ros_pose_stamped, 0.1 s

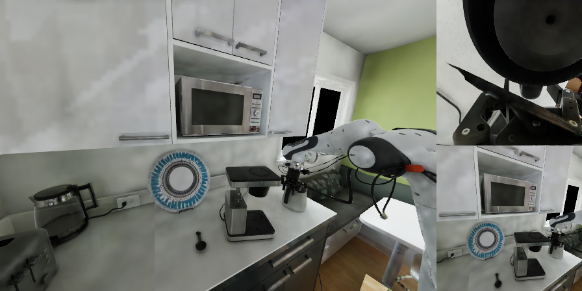R 540 -229 138, 0 22 -97, -100 1 0, 65. Camera 130 605 618, 83 -52 -21, -53 -85 2
pose: {position: {x: 0.5404, y: -0.2294, z: 0.1384}, orientation: {x: -0.698, y: 0.707, z: 0.079, w: 0.080}}
gripper: {position: 0.0652}

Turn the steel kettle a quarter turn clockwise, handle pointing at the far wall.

pose: {position: {x: 0.5398, y: -0.2278, z: 0.1398}, orientation: {x: -0.699, y: 0.707, z: 0.079, w: 0.080}}
gripper: {position: 0.0659}
